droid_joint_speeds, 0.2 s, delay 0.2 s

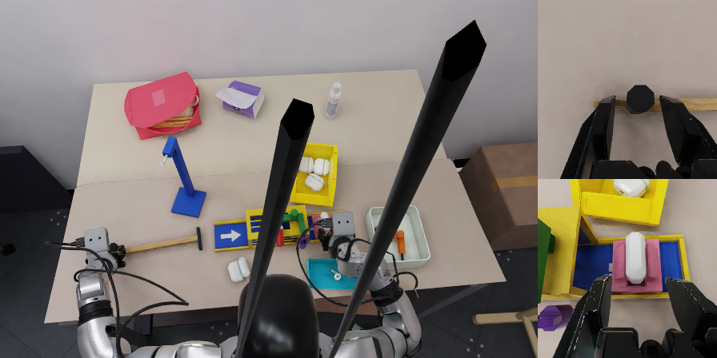R joints -26 -47 5 -24 92 56 -53, 320 -165 71, 70 7 -71, 4 -100 -6, 45. L joints -14 74 4 22 -63 45 -13, 301 399 53, 70 9 -71, 15 -99 2, 37. Camera -49 21 1004, 49 -3 -87, -5 -100 1

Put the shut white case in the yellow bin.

[-0.10, 0.09, 0.17, 0.27, -0.31, -0.12, 0.25, 0.45, 0.13, 0.41, 0.17, -0.26, -0.21, 0.39, -0.07, 0.53]
